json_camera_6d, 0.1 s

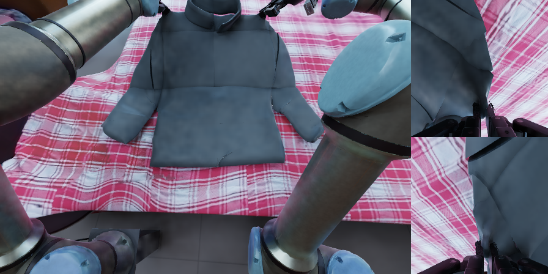R 219 -470 699, -54 -2 84, -46 84 -28, 9. L -151 -477 689, 51 -3 86, -47 -84 25, 9. Camera 695, 1 -39 -92
{"right": {"position": [0.219, -0.470, 0.699], "rotation": [0.704, 0.540, 0.461, -0.465, 0.841, -0.275], "gripper": 0.009}, "left": {"position": [-0.151, -0.477, 0.689], "rotation": [-0.717, 0.534, 0.447, -0.471, -0.845, 0.254], "gripper": 0.009}}

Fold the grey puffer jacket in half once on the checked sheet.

{"right": {"position": [0.219, -0.435, 0.639], "rotation": [0.685, 0.453, 0.571, -0.386, 0.890, -0.242], "gripper": 0.000}, "left": {"position": [-0.150, -0.441, 0.627], "rotation": [-0.699, 0.449, 0.557, -0.393, -0.892, 0.225], "gripper": 0.000}}
